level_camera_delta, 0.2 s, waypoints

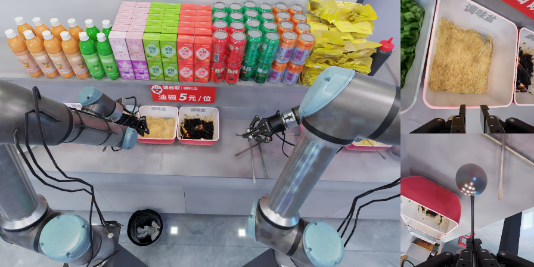R 222 897 593, -85 51 -10, 32 35 -88, 5. L -223 913 613, 48 87 10, 87 -48 10, 23. Camera 1052, 2 83 56, 100 -3 0

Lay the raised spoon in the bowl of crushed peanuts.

R480495496525485514495 L523498490503497491501
